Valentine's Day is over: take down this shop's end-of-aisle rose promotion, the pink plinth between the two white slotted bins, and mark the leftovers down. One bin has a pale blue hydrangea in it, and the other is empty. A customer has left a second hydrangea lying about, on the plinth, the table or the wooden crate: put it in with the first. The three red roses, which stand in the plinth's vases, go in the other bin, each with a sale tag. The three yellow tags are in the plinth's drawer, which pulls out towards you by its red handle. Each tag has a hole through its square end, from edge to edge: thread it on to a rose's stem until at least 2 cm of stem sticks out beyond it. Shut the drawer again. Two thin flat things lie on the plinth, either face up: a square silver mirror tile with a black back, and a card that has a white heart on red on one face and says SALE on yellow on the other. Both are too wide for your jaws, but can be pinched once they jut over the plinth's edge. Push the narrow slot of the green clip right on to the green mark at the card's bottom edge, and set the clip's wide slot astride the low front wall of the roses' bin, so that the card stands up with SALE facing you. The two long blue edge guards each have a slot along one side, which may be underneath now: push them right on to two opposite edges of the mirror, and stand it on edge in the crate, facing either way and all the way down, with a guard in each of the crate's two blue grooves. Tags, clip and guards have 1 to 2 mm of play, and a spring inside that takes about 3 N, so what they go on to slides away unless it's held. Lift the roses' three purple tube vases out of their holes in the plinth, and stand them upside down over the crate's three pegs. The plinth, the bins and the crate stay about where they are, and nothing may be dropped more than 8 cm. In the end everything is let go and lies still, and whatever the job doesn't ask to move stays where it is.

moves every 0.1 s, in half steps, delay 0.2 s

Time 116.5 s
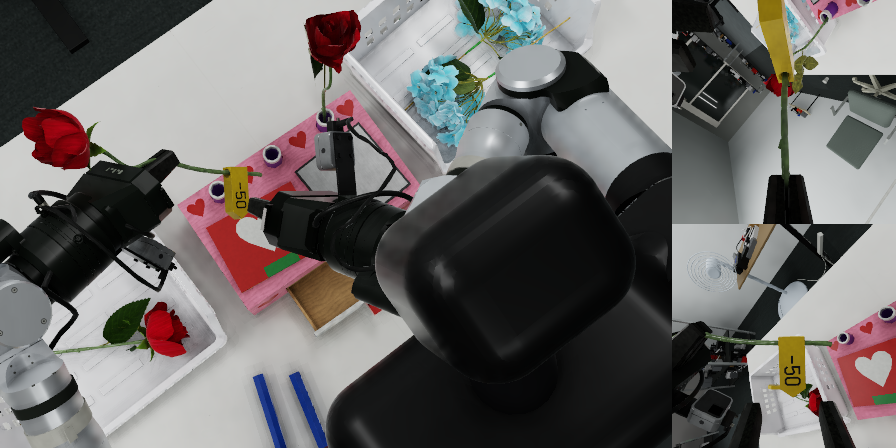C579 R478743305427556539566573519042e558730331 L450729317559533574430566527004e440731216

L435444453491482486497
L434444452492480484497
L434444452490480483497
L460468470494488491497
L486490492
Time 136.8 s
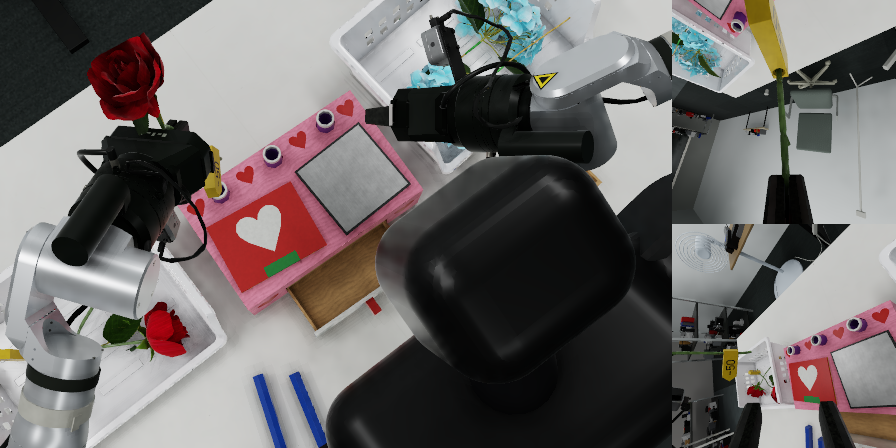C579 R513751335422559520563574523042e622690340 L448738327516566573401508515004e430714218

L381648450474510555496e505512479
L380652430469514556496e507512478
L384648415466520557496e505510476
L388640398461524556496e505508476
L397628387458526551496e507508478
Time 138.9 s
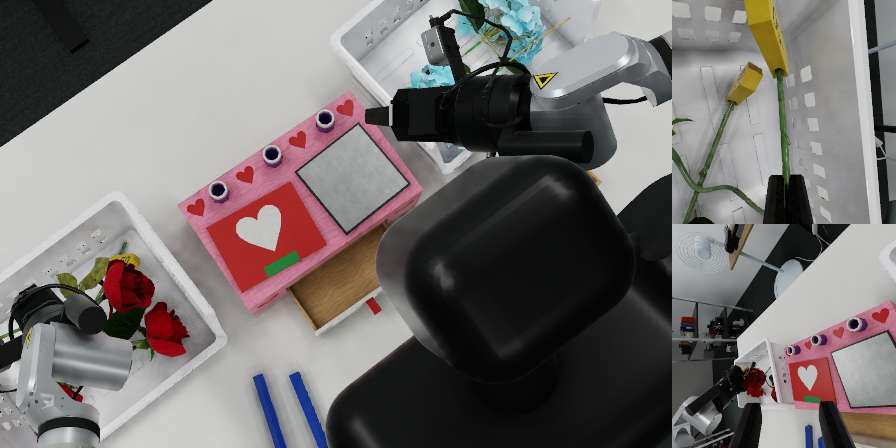C579 R513751335422559520563574523042e622690340 L388809277449583524461453579004e435722209

L506530499492500514497
L502526501494500515497
L503526500495500514497
L503526500492500514497
L501526498492500514497
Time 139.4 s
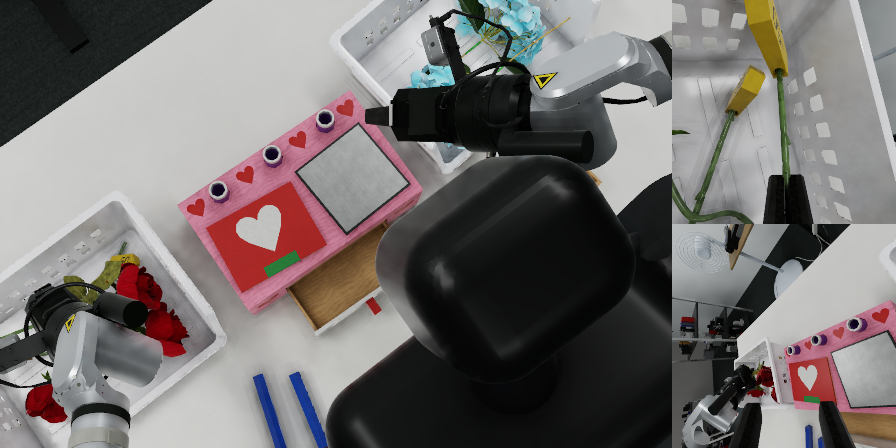C579 R513751335422559520563574523042e622690340 L388815277438576519468453582004e439729213

L503516500497500508524
L503506500499498502524
L501502498499498502517
hold
hold
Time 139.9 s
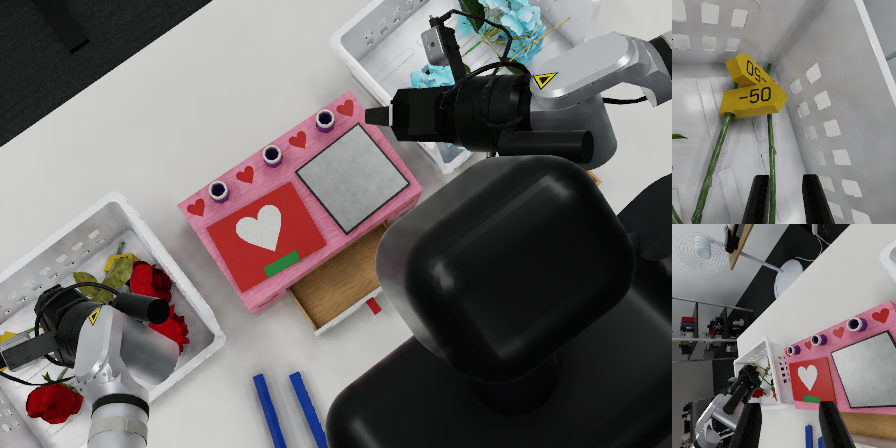C579 R513751335422559520563574523042e622690340 L388819277433572517471454584027e442733215

hold
hold
L514456498
L526410495
L515386496
L505386496
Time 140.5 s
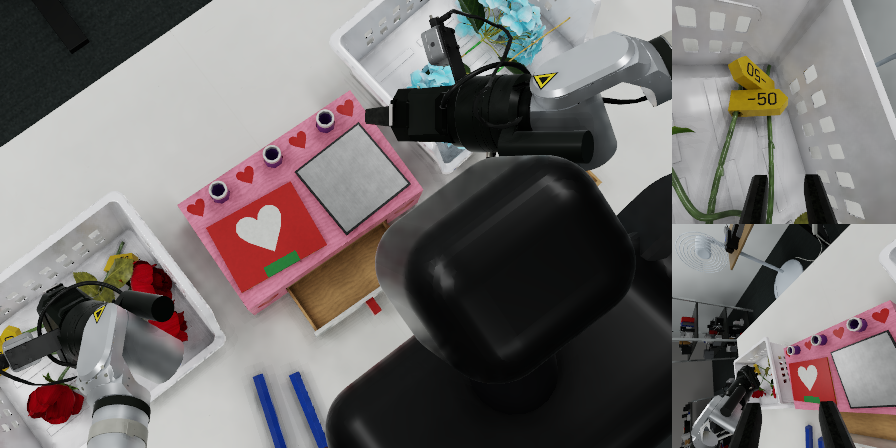C579 R513751335422559520563574523042e622690340 L392810276433572516470454584027e439729212

L500384500498512503500
L499384502496524505500
L494428498468550514500
L495476496438572524500
L500498500461542513500
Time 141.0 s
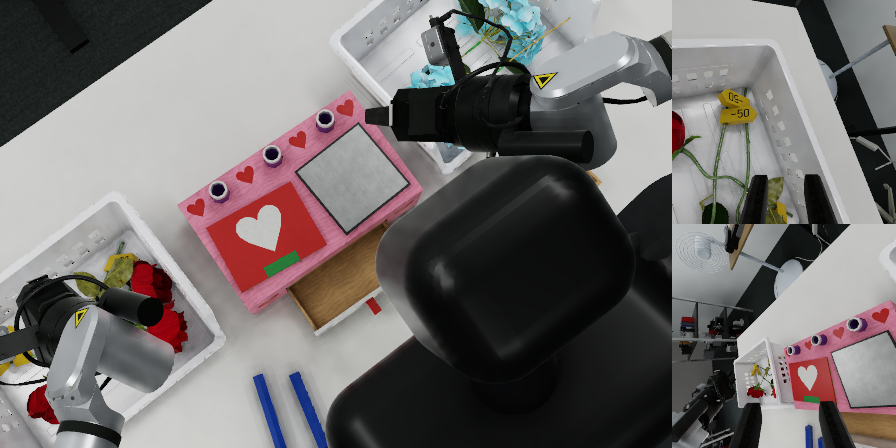C579 R513751335422559520563574523042e622690340 L393784276433571522491463593027e431714204

L499496504493510502500
hold
hold
hold
hold
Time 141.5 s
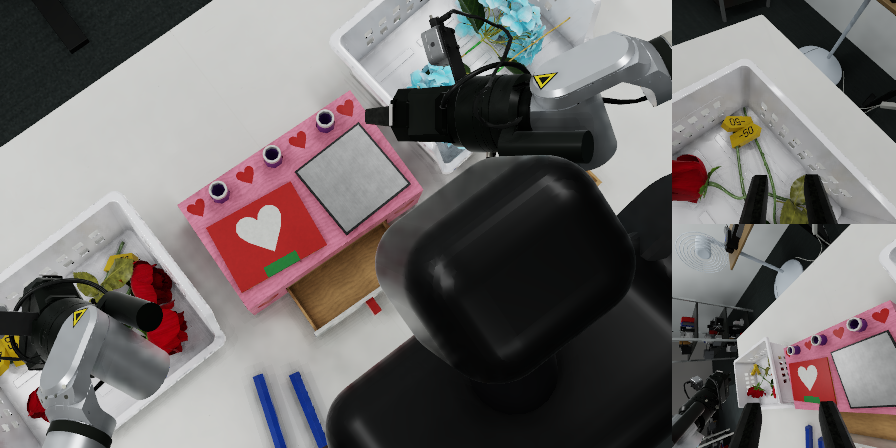C579 R513751335422559520563574523042e622692340 L393784276433571522510479597027e429709204

R500508500500500497500e496506502
R500534497499502494500e492528504
R500568493497504490500e484556505
R503602480495502484500e476580502
R505630459494498478500e469600495
R506650430492494474500e459616485
R509660400491488471500e451624472
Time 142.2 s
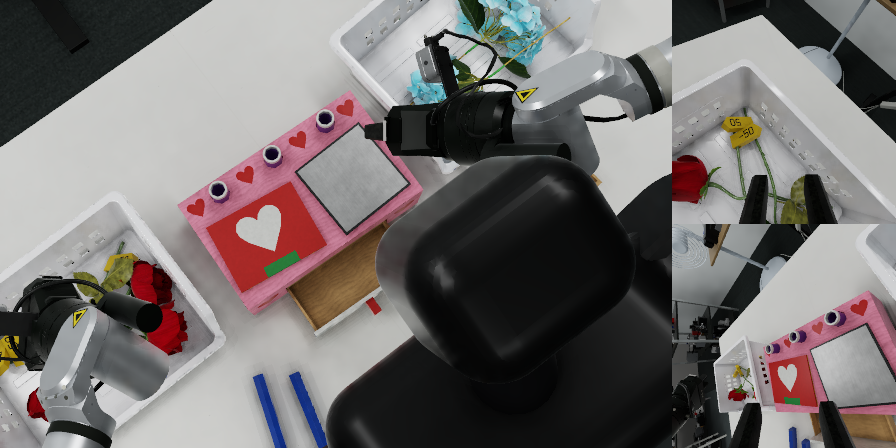C579 R515771332430569520572566522042e617705339 L393784276433571522511480597027e429709204

R510656371492482470500e444624459
R512642348494476468500e439618445
R513622333496470472500e437608437
R511598332498468476500e439592431
R511574342500468480500e444576431
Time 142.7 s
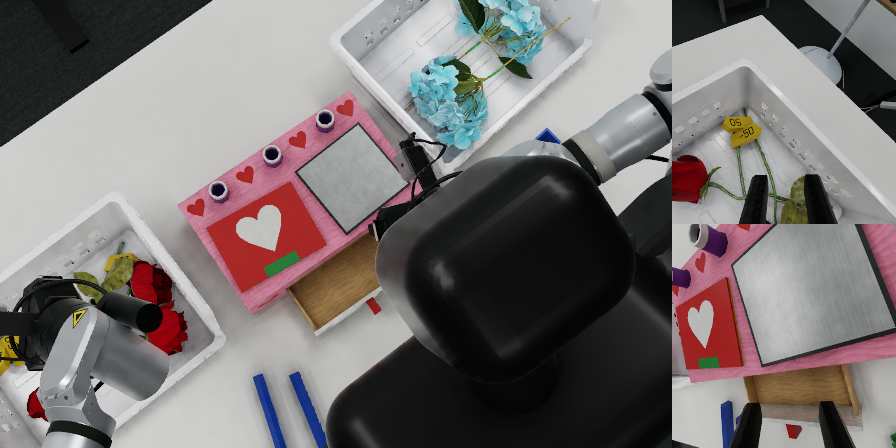C579 R519809301450586508582545535042e605732329 L393784276433571522511480597027e429709204

R506548363501472486500e451558439
R504530396500478490500e462540450
R502514437499486494500e478522469
R501506476500494497500e491508488
R499502494
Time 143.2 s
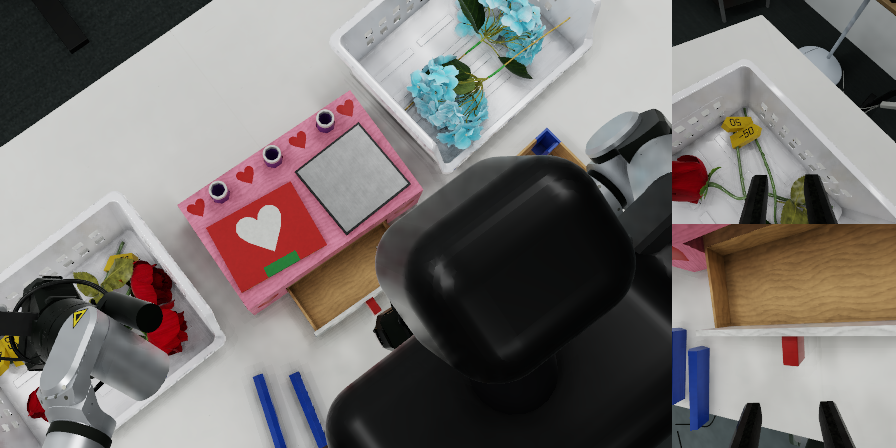C579 R521821272460592498578535552042e594747317 L393784276433571522511480597027e429709204

hold
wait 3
L505504506498504499500e500502503
L518514526497516498500e500504510
L539528551494532495500e499508522
L559536575492550494500e499512532
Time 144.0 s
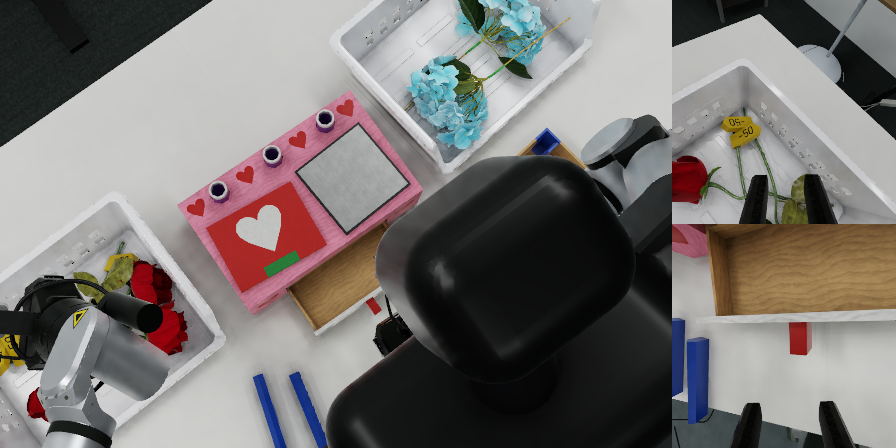C579 R521821271461592498578534553042e593748315 L394785278435572525516481597027e429710206

L577540591491562496500e499512539
L592542597490572497500e500510547
L610538600493580500500e501508553
L616532595496582502500e501506556
L619526585498584506500e503504557
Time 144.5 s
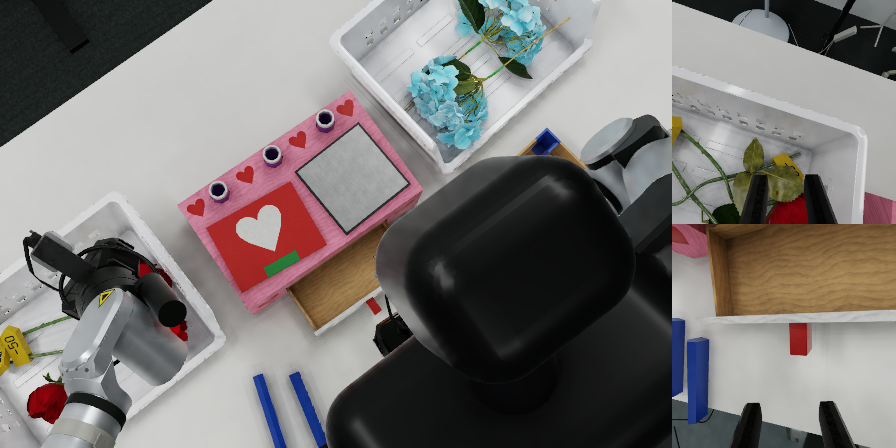C579 R521821271461592498578534553042e593748315 L416796300461577550569488572027e429712215

L616520572498582509500e503500557
L609514558502576511500e504498555
L596508545505568511500e506494549
L578506532505558511500e505494541
L556502521505540506500e505494531
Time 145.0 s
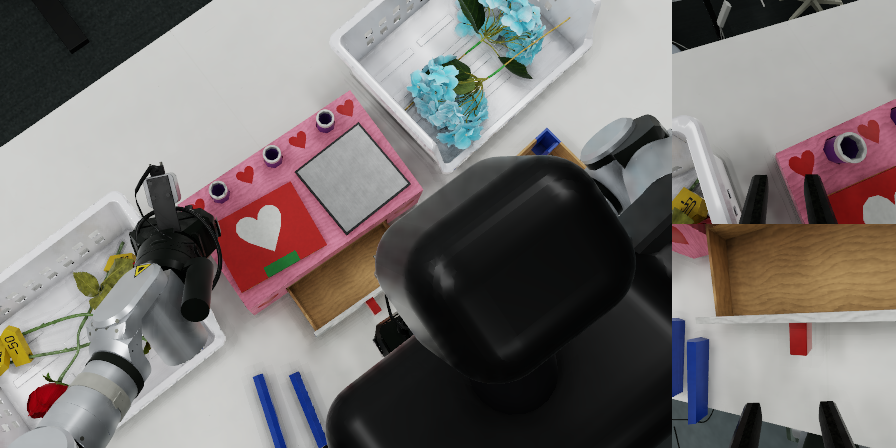C579 R521821271461592498578534553042e593748315 L446801317499575566600497506027e430712227

L532500511502522504500e503496520
L511500505500508503500e501498508
L501498506
hold
hold
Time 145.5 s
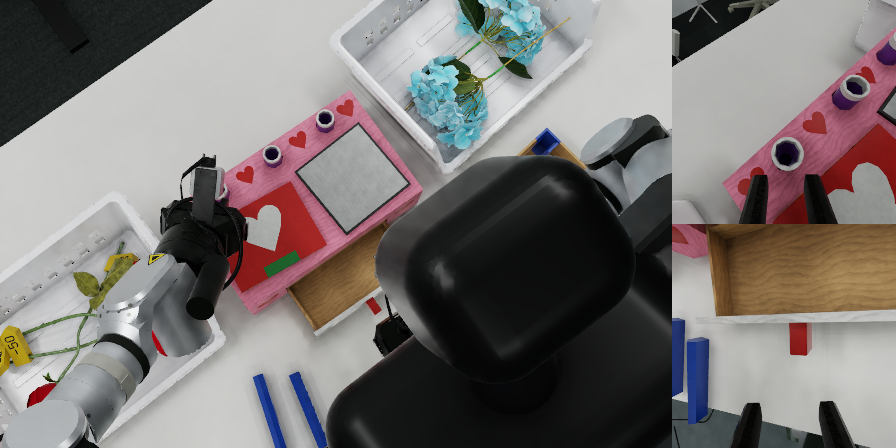C579 R521821271461592498578534553042e593748315 L453802319509574566599501486027e431711232

hold
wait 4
R499512502500500500464 L502510507498500499521
R499522504500500500464 L505518514498500499521
R498526503502500501478 L505520516500502500511
R498526503 L505520516
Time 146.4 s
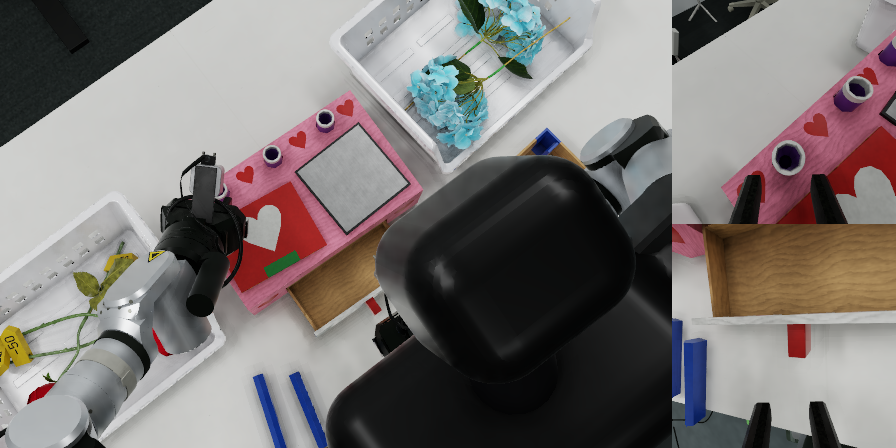C579 R521823272461592498578534553009e593748315 L453803321509575566599500486047e432712234

R496524505 L504520515
R493520510 L505522514
R487510515 L505522514
R482502521 L505522514
R479498525 L504514508
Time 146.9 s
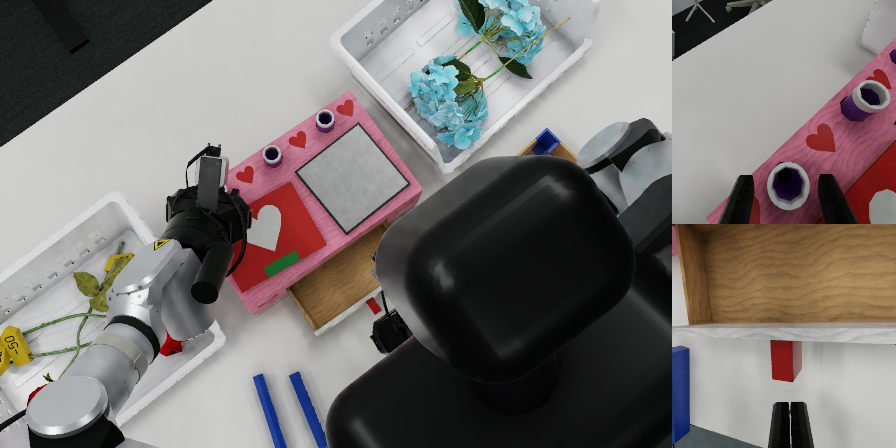C579 R520829274461592499577534554002e592748315 L454808325510574566599500486048e435716238

R483498527 L502506501
R483500527
R483500527
R482498529
R480498530
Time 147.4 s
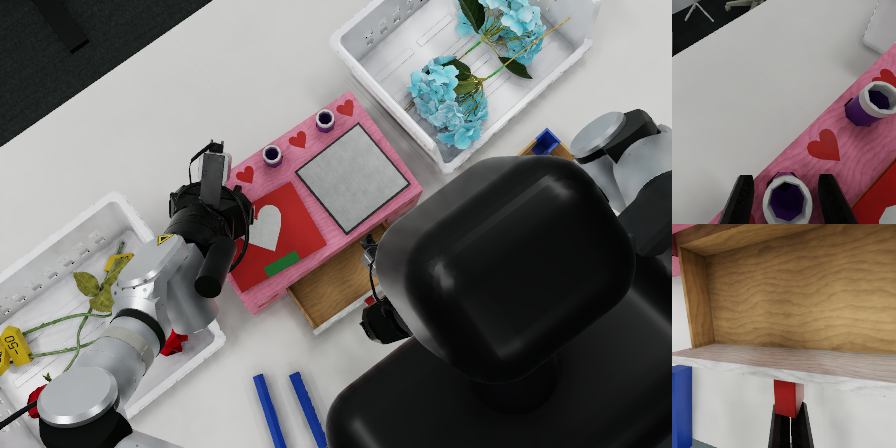C579 R516829279461592498577534554002e589747318 L455810326510574566599500485048e436717240

R482498529
R482498529
R480498527
R479498529
R480498527
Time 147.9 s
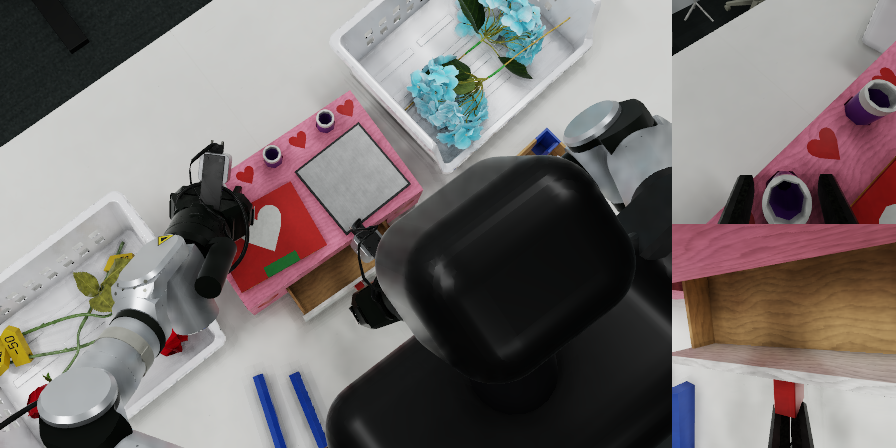C579 R512829285461592498577534554002e586745321 L455810326510574566599500485048e436717240

R482498529
R482498529
R480498530
R482498529
R482498529
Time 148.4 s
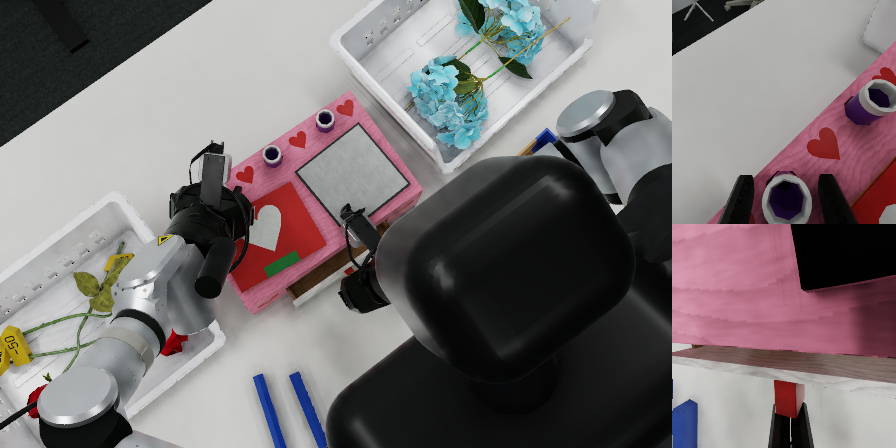C579 R508829291461592498577534554002e583743323 L455810326510574566599500485048e436717240

R486498519 L500500500501500498460
R493498510 L500500500501500498460
R498498503 L499498502500500500467
L503498502500500500473
L503498502500500500473
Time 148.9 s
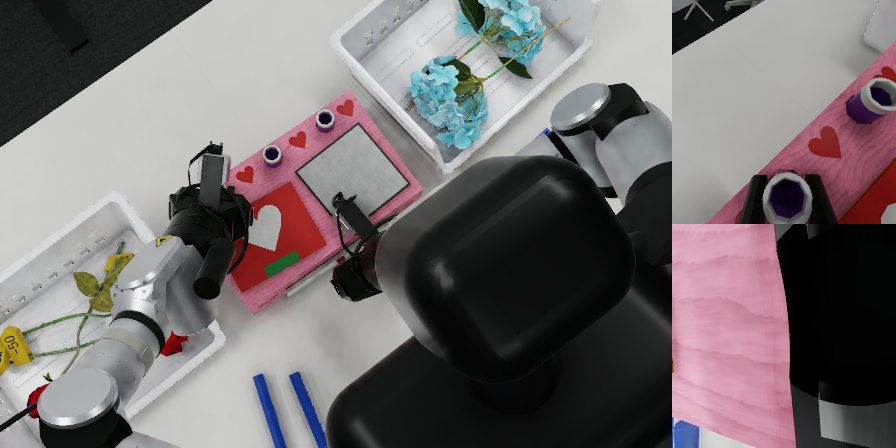C579 R506829294461592499577534554002e582742325 L455810326510574566599500486028e436717239

L502500501500500500473
R508456486499500502540 L502464501
R520416470499500502540 L500428500
R517396473499500502532 L500408503
R515394486500500500513 L499404502
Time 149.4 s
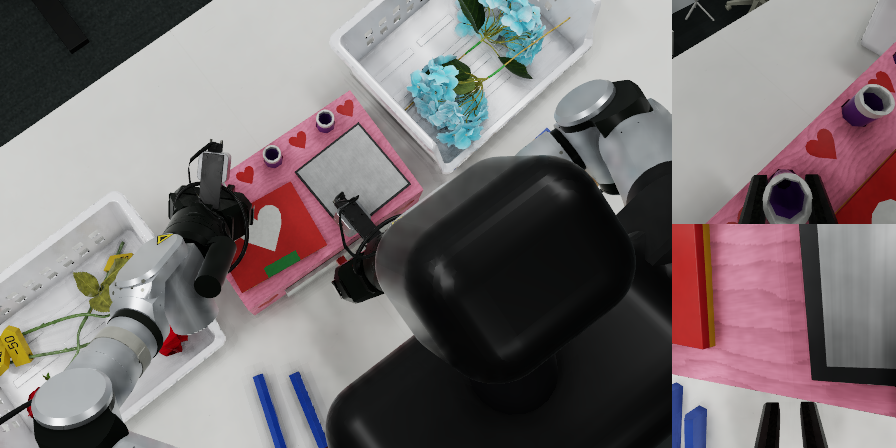C579 R507820291460592498577534553035e584740327 L455804326510575566599500486028e434712239

R508410503495498511505 L499420502
R505430514487494521500 L498438503
R516452529485496524500 L497454500
R518460533483496530500 L497460500
R521466535484496528500 L500466497499496494490
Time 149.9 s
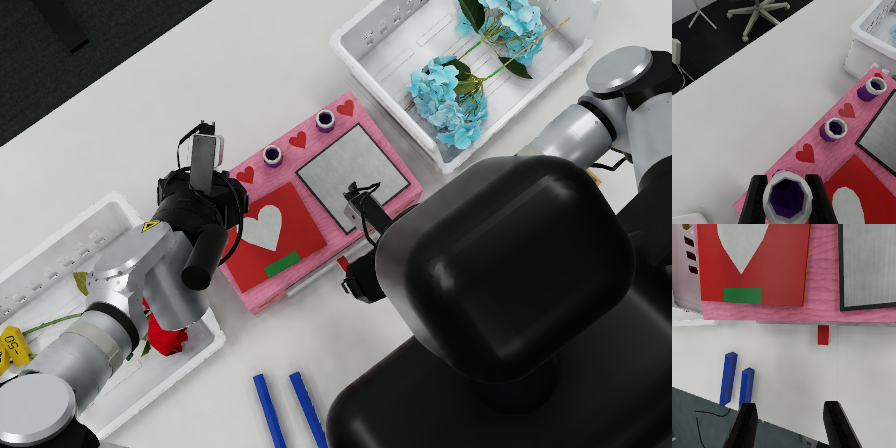C579 R509798291448585489570549552048e594731334 L455785326511574566599499485028e429697238

R520468537484496525500 L505468496497494488490
R518472530485496524500 L516470495495492476490
R516478532487498521500 L522472494495490469490e498478493
R515478526487498518500 L523474492494488468490e498480493
R514478525489498519500 L525474493492486467490
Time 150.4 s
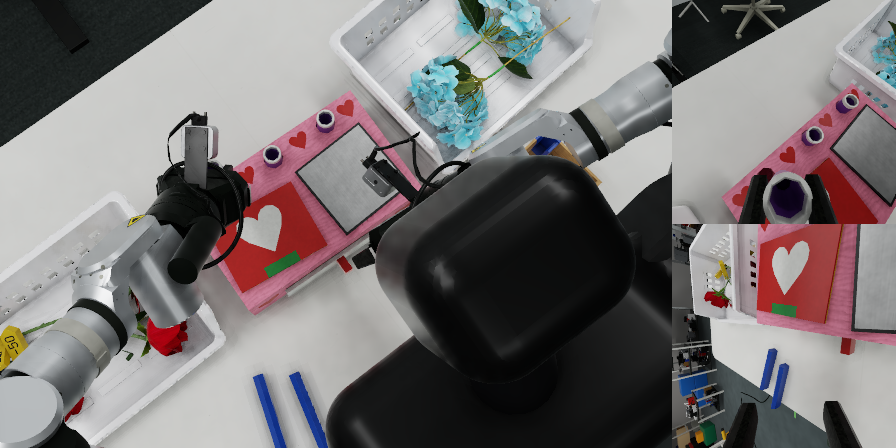C579 R511788297429566474551573546048e609718338 L459778325519574564598482491028e428689238

R512476524487496521500 L526474492492488467490
R514478525489496519500 L523474492494488468490
R512476528490496520500 L525474493494488468490
R509476524487496521500 L528476493492488467490
R509476524487496521500 L526476492492488467490
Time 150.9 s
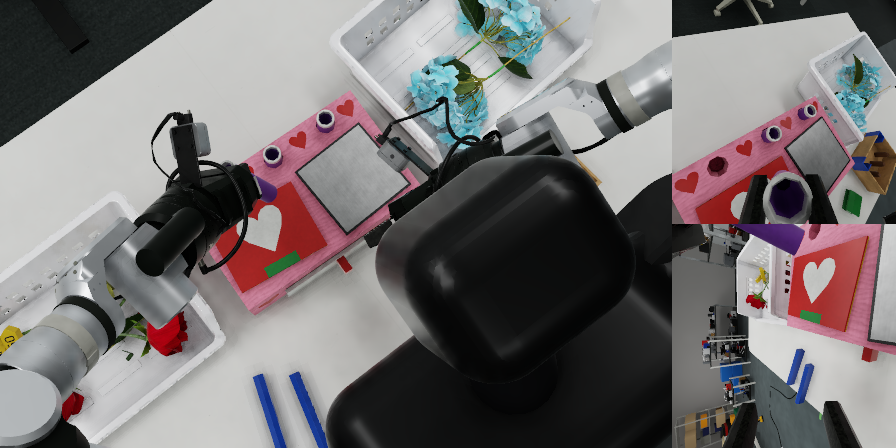C579 R513781303419546464533587538048e613710341 L467771323535569563587452505028e429682239

R509476524489496522500 L527476490492490467490
R511476523487496521500 L524476491492490467490
R509476522487496521500 L526476492494490468490
R507476520487496521500 L524478491492488467490
R509476519487496521500 L525478489493486465490
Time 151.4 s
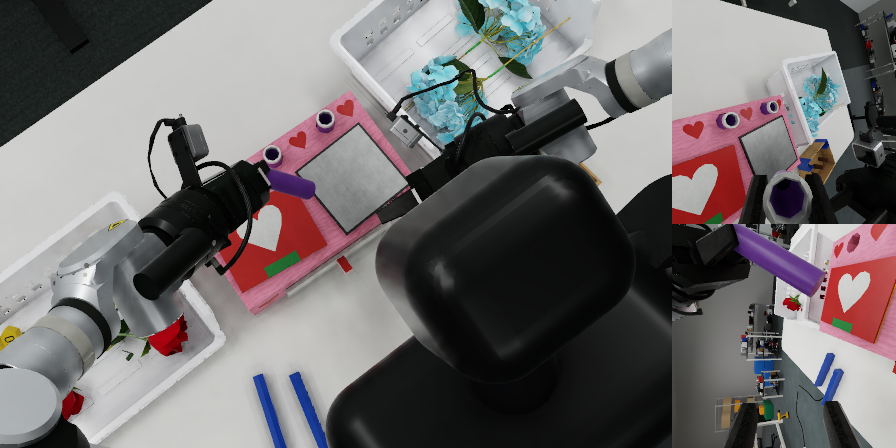C579 R515773308413524457512595527048e612708342 L474765321548561563567428518028e429680238

R509476519487496521500 L524478491493486465490e488524472
R509476519486496519500 L526476492492488464490
R509476519487496521500 L526476492493488465490
R509476519486496522500 L526476492493486465490
R509476519485496521500 L527476490493486465490e491534468
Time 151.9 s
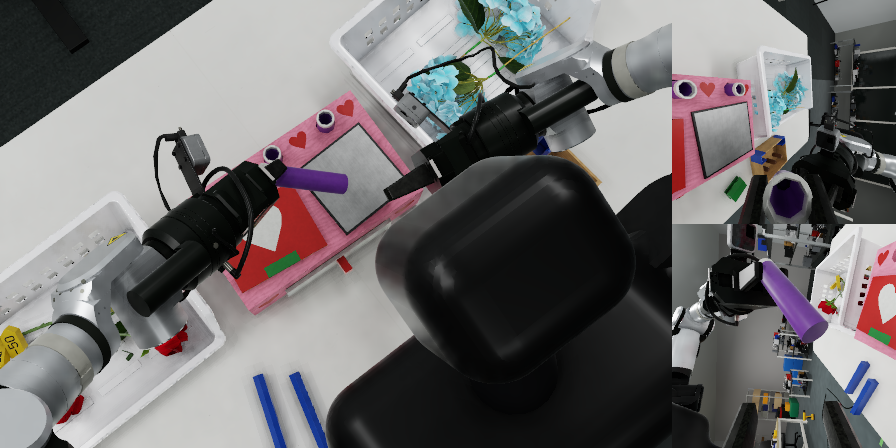C579 R517765314412501452492598516048e610712341 L482758319559548565538412529028e427684234

R507476518487496521500 L527476490492488464490e494536468
R503488510493498512500 L514490495495492479490
L501498498
hold
hold
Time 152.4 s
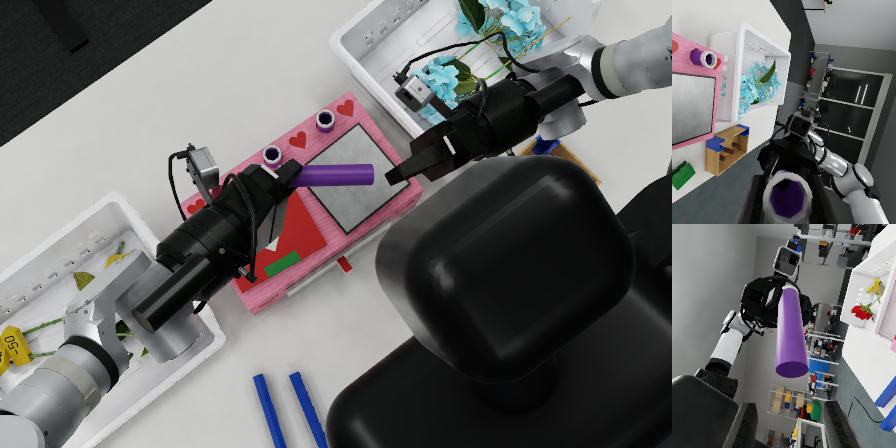C579 R519760317415484450478597508048e607716340 L487754318563537568516408536028e426689229

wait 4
R491498498
R480496497
R472494497
R471492499
R473492500500500500500
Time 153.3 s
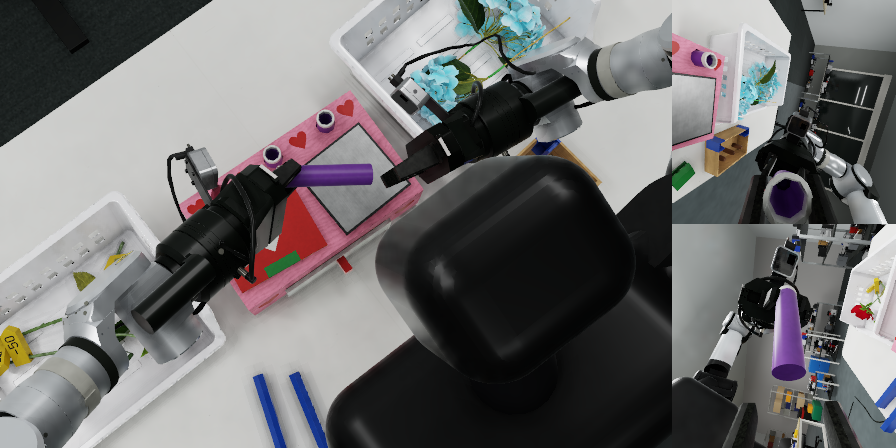C579 R516760317415485450478597507048e606717341 L487754318563537568516408536028e426689229

R472492502
R470492500
R471494499501500498500
R473494500
R473492500 Le499510492
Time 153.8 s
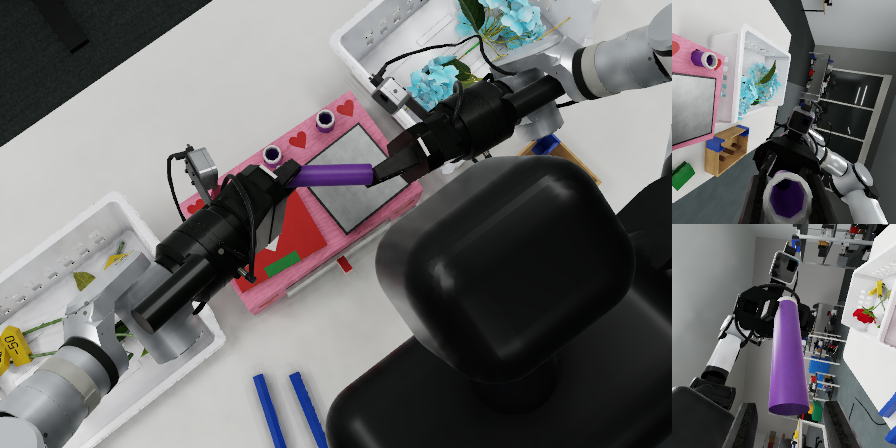C579 R509759316415486450479598508048e603718341 L487754318563537568516408536028e426690229

R482494501500500500460 Le499510492
R492496501500500500460
R496498502500502500466
R497500500500502500474
R499500502500500500474
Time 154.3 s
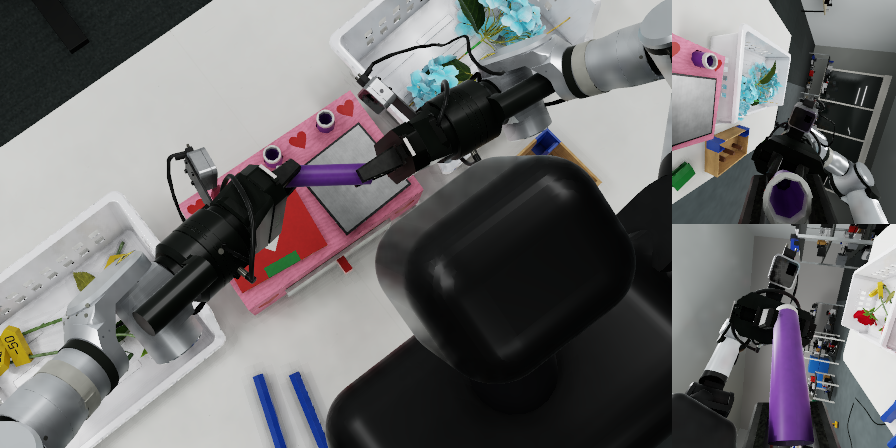C579 R506758316415486450479598507028e601718342 L486754318562537569516408536028e426691228

R498498503500500500474
L503500500500500500521
L503500500500500500521
L501500498500502500517
hold
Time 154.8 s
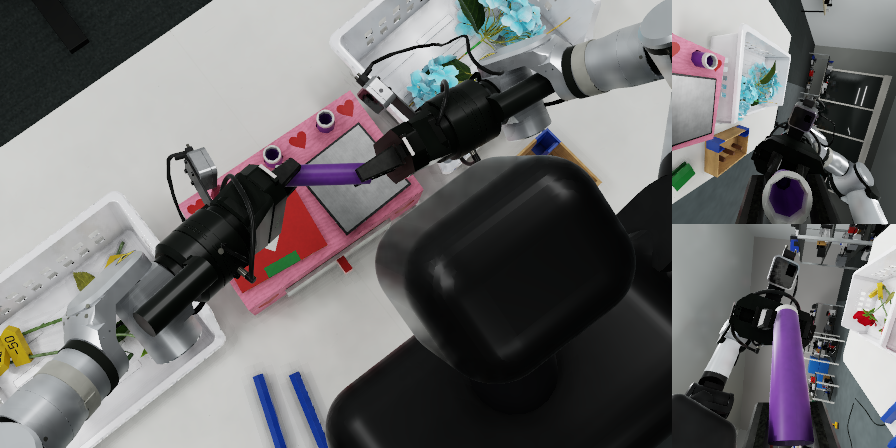C579 R506758317414486450480598507028e601718342 L487754318563537568515408536045e426691228

hold
hold
hold
R501460498 L481470486
R502420497 L462436470
R504432501495506489490 L467444478
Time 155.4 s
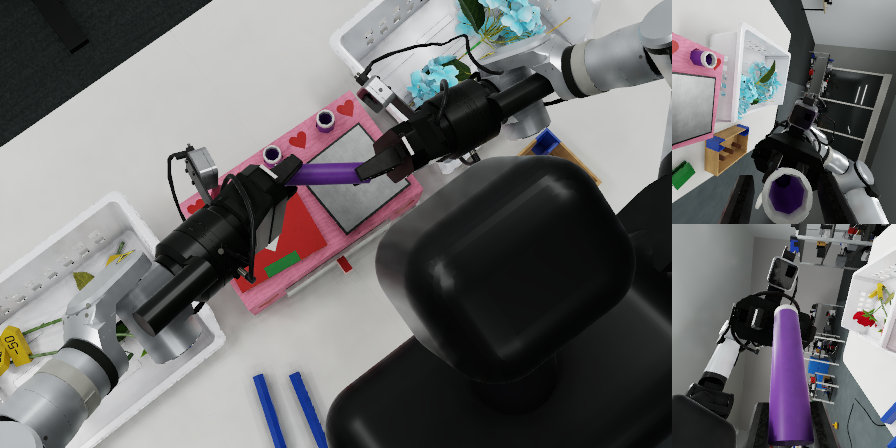C579 R506756316415486450480598507028e603715342 L486752316563537568515408537047e426688227

R507468500491512478490 L480472490
R508484496490512473490 L490486493
R509486494488512472490 L492486494e498498479
R509484494488512472490 L493486492e498502479
R510486493488512472490 L492486494
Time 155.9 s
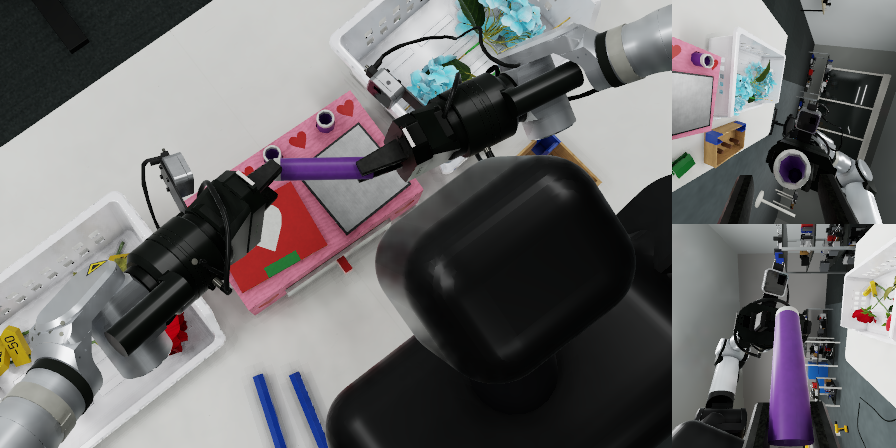C579 R507745315409498458498600500028e612703343 L481744313563538568516408536048e425680221

R510486493488512472490 L492486494
R510486493488512472490 L493486492
R510486493487512473490 L493486492
R510484493487512473490 L493486492
R505492496495506484490 L495490496531516532500
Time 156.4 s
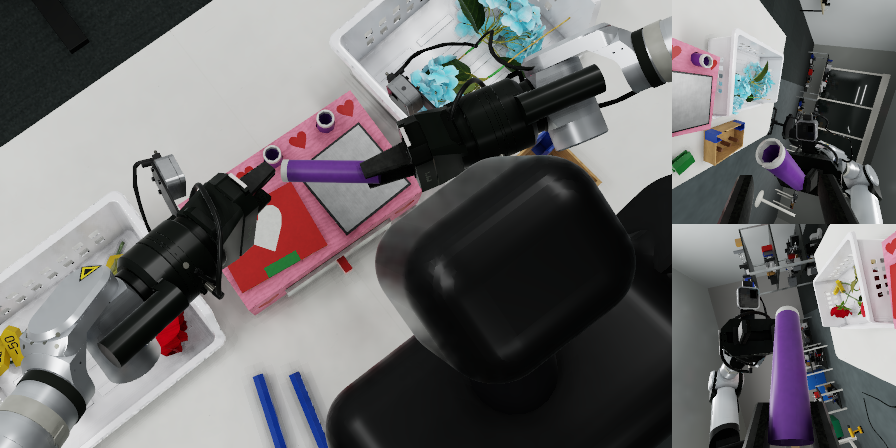C579 R509742313407518467523596487028e618692342 L479741312563537568516408536048e425679218

L498496499559534565500
L501498498536522539500
L498498499507504508500e499510492
hold
hold
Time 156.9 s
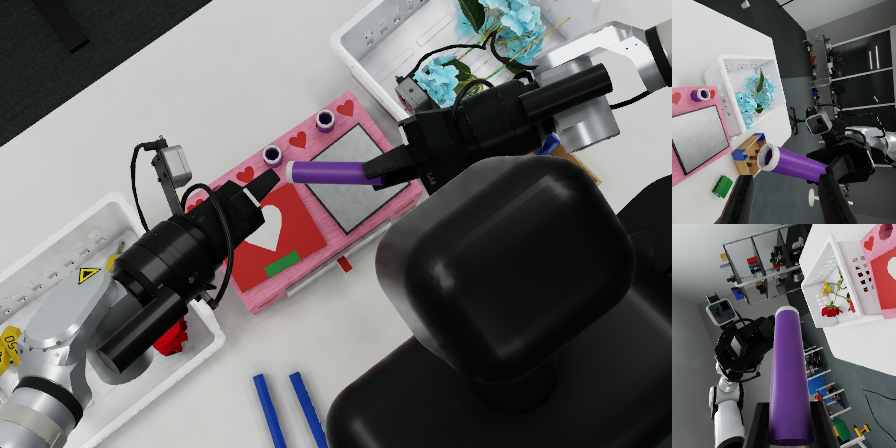C579 R509741312408524469530594483028e620688341 L479739311563538568545411508048e425680216

hold
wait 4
R504510508498504496490e504500498
R514538525495512484490e509502494
R533578546489524467490e518504489
R559614561484534454490e525504483
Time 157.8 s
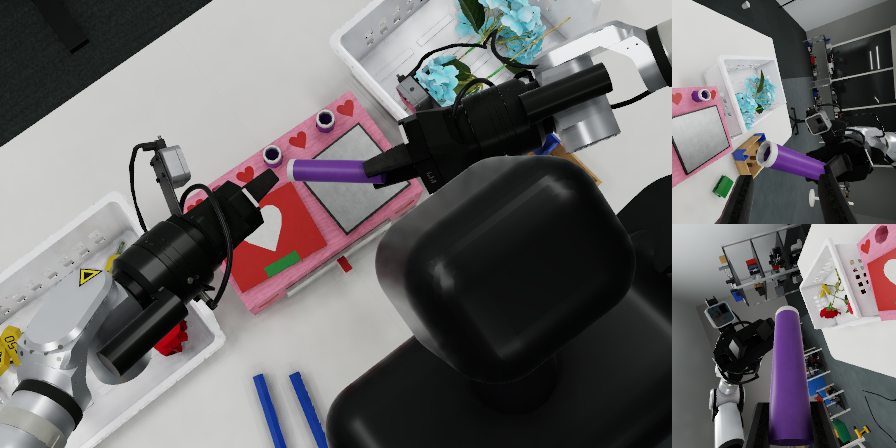C579 R510744315408528472534592481028e621688340 L478739311562538568545411508048e425680215

R591638559481536441490e530502480
R624648544472538433490e532498476
R652644522468538429490e531494475
R671632496465532430490e531492475
R672604472461528434490e528490476
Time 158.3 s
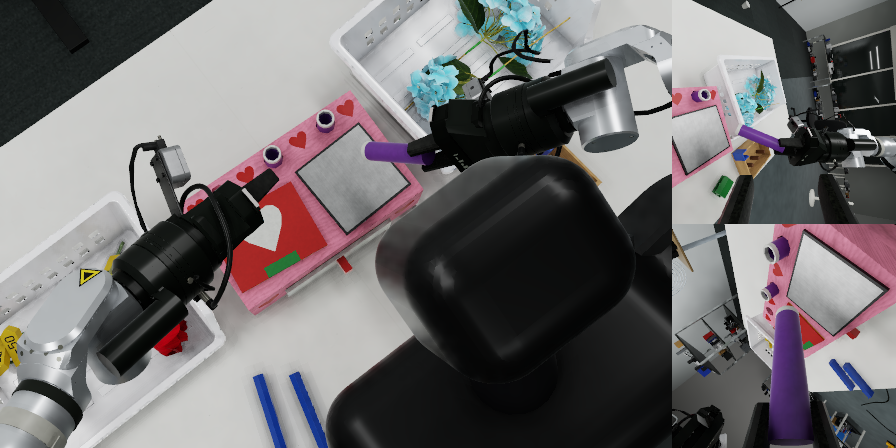C579 R535778328429570490565558450028e627688336 L478739311562538568545411508048e425680215

R663576453461524442490e523488479
R639550446464518451490e517488483
R604530452472514464490e512492487
R562514469483510480490e508494493
R526504485493504492490e502496497
